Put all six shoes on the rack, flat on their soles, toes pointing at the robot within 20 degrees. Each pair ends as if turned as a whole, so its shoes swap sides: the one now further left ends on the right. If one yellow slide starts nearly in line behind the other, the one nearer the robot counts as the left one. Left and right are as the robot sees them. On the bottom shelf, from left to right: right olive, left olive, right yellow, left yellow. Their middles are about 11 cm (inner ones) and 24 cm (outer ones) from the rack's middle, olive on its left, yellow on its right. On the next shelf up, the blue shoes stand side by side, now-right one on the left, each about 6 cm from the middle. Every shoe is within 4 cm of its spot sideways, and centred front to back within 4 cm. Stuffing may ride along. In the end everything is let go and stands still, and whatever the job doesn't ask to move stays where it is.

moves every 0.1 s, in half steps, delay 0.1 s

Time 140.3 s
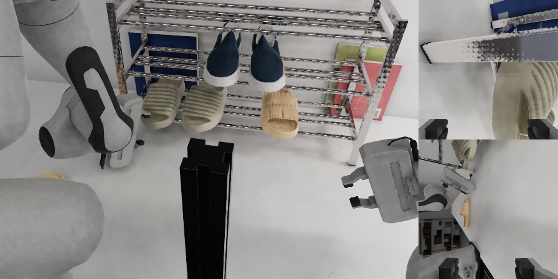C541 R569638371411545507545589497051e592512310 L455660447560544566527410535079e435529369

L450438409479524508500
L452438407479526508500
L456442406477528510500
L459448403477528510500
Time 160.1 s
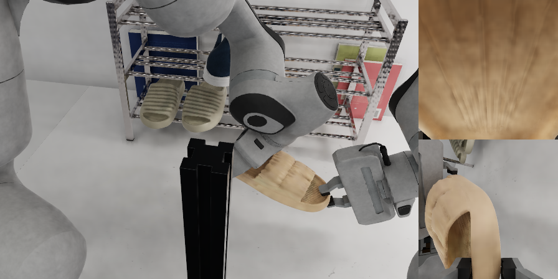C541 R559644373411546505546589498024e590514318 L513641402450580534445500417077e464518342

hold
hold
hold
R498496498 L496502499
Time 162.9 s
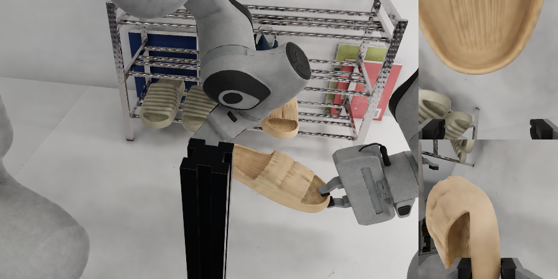C541 R558643373411546504546589498024e590513317 L497630407448579532445498417078e454513332

R518498509500526502490 L419474503
R529498513501542504490 L420472505503502495500
R535500516503552504490 L420470505503502495500
R539502518504558501490 L420470505506504497500
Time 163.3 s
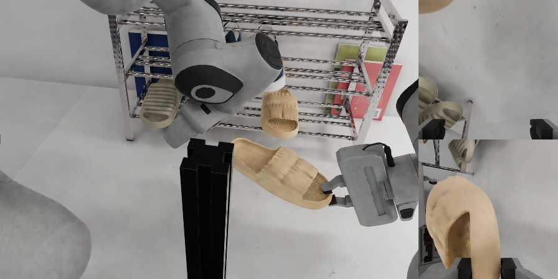C541 R561643375412544517543590491024e590513315 L485626408448580531446497416078e448511325

R544502519506558501490 L420470507506504497500
R546502519506558499490 L422470507506506497500
R546504519506558499490 L424470509506506497500
R546506521506558497490 L446478507506506497500
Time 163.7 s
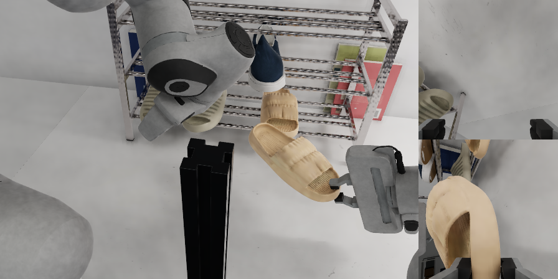C541 R566643378419542542537591481024e590512312 L473623409448580529447497415078e444510319

R546510521504558497490 L468486505506508499500
R545514525501558496490 L488492504508508499500
R541520528501556496490 L499496504506508499500
R532524535499556494490 L501498504506506499500
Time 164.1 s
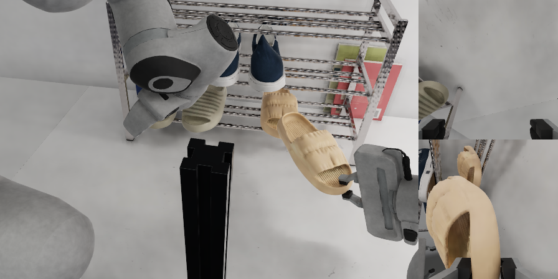C541 R572643382435540564529592472024e590512310 L470621409449581530446497416078e441509315

R521526543497554494490 L501498504506506499500
R506526558495550497490 L499498504506504499500
R494526572495544497490 L498496502
R488526585495536497490 L496496501
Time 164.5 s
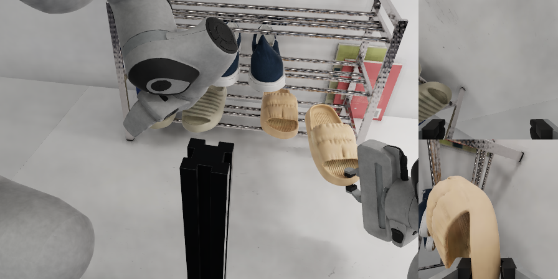C541 R574643388455539581519592466024e588512311 L470621410450580533444499417078e441509315

R484528596495528497490
R489536601493520497490
R495544604493516497490
R505552605493512495490
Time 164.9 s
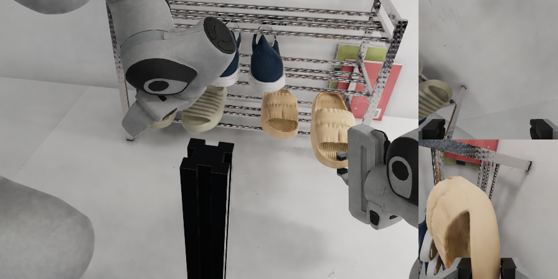C541 R573641400465537586513593465024e587513316 L469621410450580534444500417078e441509314

R511558604493508495490
R515564603491506495490
R521566602491504495490
R527568601491504495490
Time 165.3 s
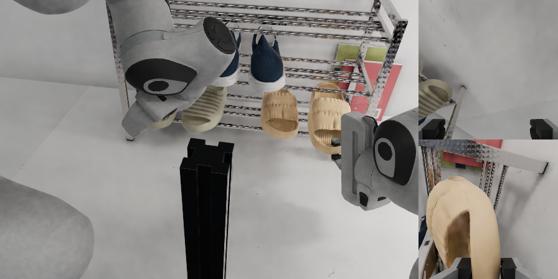C541 R574644413467537587513593465024e587516325 L469621410450580534444500417078e441509314

R531568600493502497490
R531568598493500497490
R531570598492500499490
R526572585492500499490
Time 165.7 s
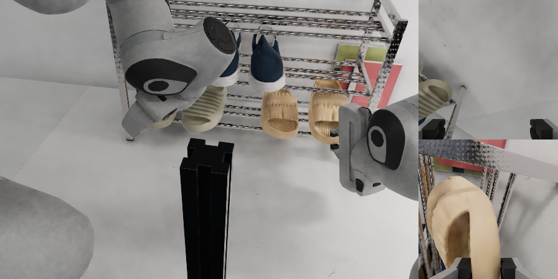C541 R578647426468537587514593465024e589521335 L469621410450580534444500417078e441509314

R522572573492500499490
R515572554492500499490
R511570541492500499490
R509558527492500501490
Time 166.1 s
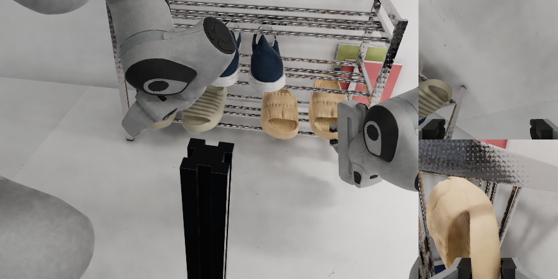C541 R580652434468538587514593465024e590526342 L469621410450580534444500417078e441509314

R507548519492500501490
R507540515492500501490
R506536511494500501490
R506534511494500501515
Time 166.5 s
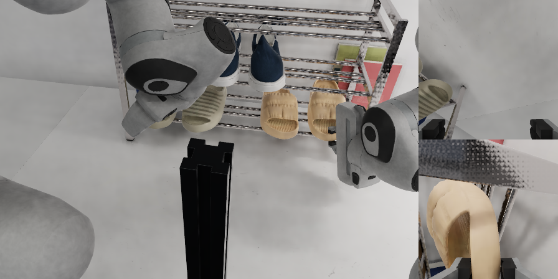C541 R580654435468538587514592465024e590528344 L469621410450580534444500417078e441509314

R506536509494500501515
R506534509494500501514
R503528508
R499518504
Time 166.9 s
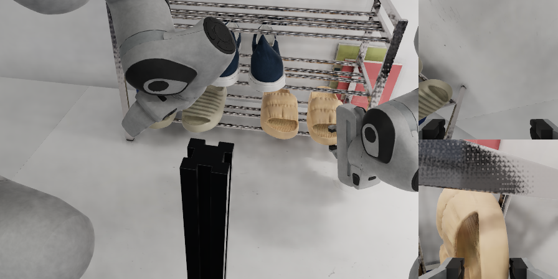C541 R581657436468540586514592463035e591530346 L469621410450580534444500417078e441509314

R496508501
R494500499
R495494497
R503482481
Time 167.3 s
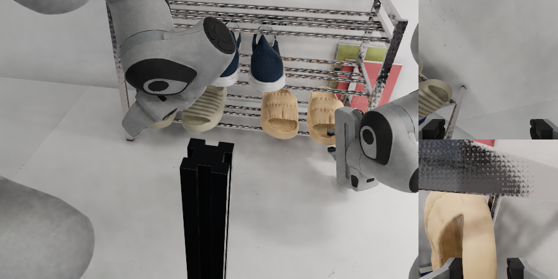C541 R581659437468540586513591462036e591531348 L469621410450580534444500417078e441509314

R508472464
R511458443
R510442425
R506430416502500500540
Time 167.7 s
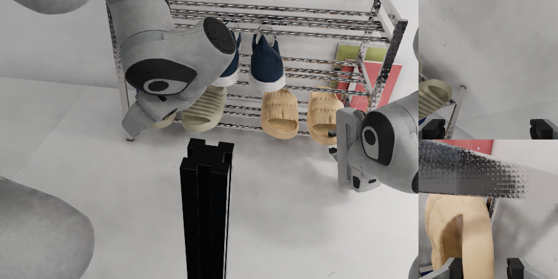C541 R582658434468541585514591461036e591529345 L469621410450580534444500417078e441509314

R502428416502500500540
R499432423502500500527
R498446440502500500506
R497454448
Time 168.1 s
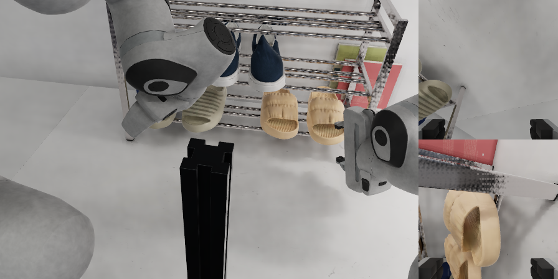C541 R582651426468542585514591461078e591523338 L469621410450580533444500417078e441509314

R496462454
R497466456
R497468458
R497468460
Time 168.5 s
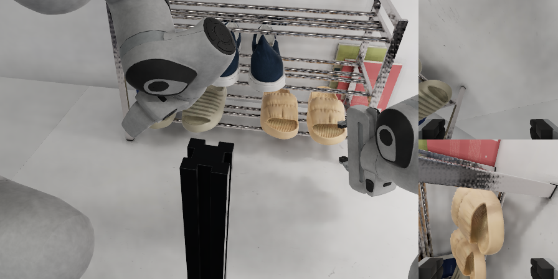C541 R582648422468542585514591461078e590520333 L469621410450580533444500417078e441509314

R497468460
R495468460
R496470462
R497474468
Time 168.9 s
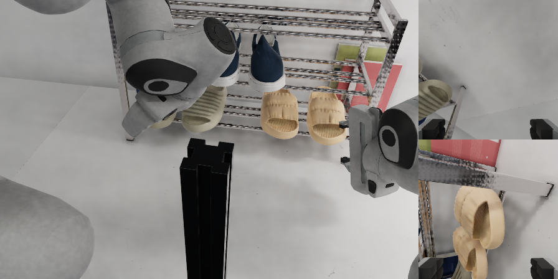C541 R582646420468542585514591461078e590519331 L470621410450580534444500417078e441509314

R497476472
R498480476
R498482478
R498484478
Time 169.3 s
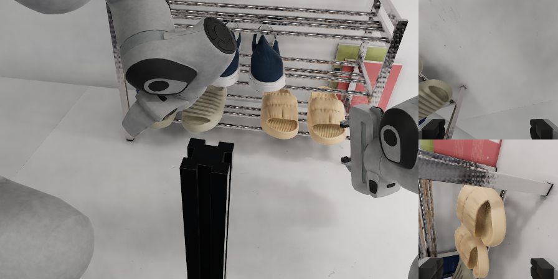C541 R582645419468541585514591461078e590518329 L470621410450580534444500417078e441509314

R498484478
R499484480
R497486484
R499490492
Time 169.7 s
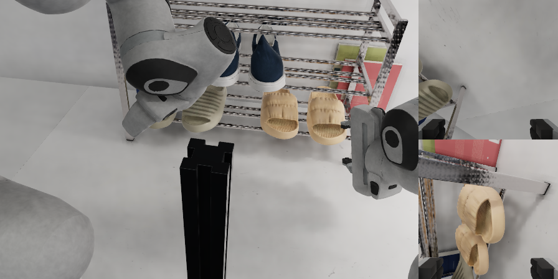C541 R582644417468541585514591461078e589517327 L470621410450580533444500417078e441509314

R500496498
hold
R499504504
R499506504
